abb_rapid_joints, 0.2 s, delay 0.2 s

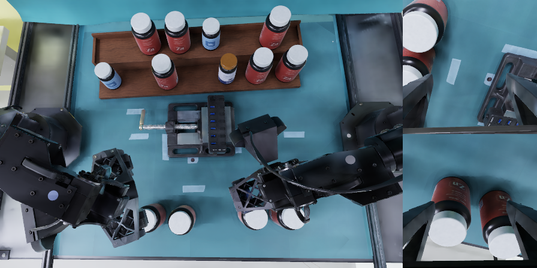R joints 20 7 7 0 77 91, -131 -111 161, 0 -2 -100, 33 -94 2, 65. L joints -24 -2 10 0 82 138, -143 156 196, 1 3 -100, 95 30 2, 66. Camera -133 4 676, 22 3 -97, -1 -100 -3
T_ROB_R: MoveAbsJ [20.5,7.0,7.4,-0.2,76.9,91.1], vmax, fine, tool0;
T_ROB_R: g_MoveTo 65.3;
T_ROB_L: MoveAbsJ [-24.2,-2.1,10.4,-0.5,82.1,137.7], vmax, fine, tool0;
T_ROB_L: g_MoveTo 65.7;

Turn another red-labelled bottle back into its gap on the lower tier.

T_ROB_R: MoveAbsJ [25.5,10.4,3.4,-0.3,77.0,101.3], vmax, fine, tool0;
T_ROB_R: g_MoveTo 66.2;
T_ROB_L: MoveAbsJ [-30.3,2.5,8.5,-0.1,78.9,137.7], vmax, fine, tool0;
T_ROB_L: g_MoveTo 65.9;
